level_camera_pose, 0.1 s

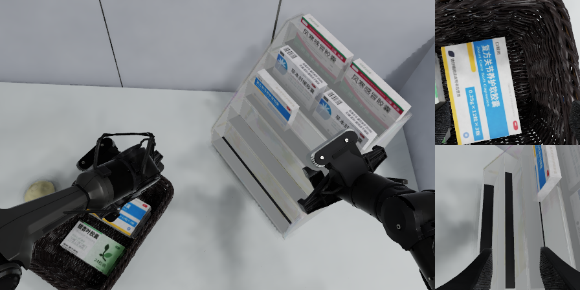R 205 619 321, -28 70 66, 82 -19 54, 40. L -158 763 335, -24 93 26, 64 -5 77, 99. Camera 897, 3 86 50, 100 -4 0
R551655330472570566582481554040 L461691334476593526564495577099

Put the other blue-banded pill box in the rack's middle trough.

R551655330472570566582481554041 L458691330473594521557498582099
